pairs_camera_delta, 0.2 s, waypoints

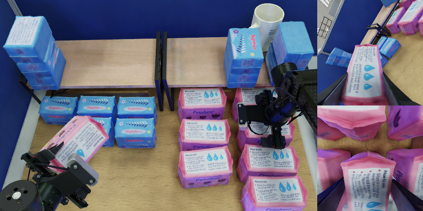R 291 70 858, -15 49 86, 4 -87 50, 88. L -195 113 678, 24 -60 76, 57 72 39, 70. Camera 859, -6 -55 -83

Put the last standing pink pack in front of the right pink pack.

R: position x=+4 y=-15 z=-27 rotation rx=+0.0 ry=+0.0 rz=+0.1 grip=+1 | L: position x=+0 y=+0 z=+0 grip=-41
